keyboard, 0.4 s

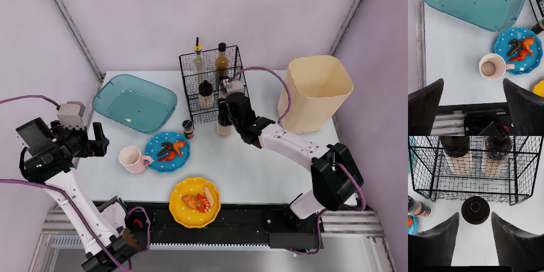R 60 759 569, -23 44 87, 97 0 26, 46. L -373 654 387, 7 58 81, 100 -1 -9, 86. Camera 943, -3 86 52, 100 4 0

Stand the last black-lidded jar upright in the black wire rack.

R> f1 x1
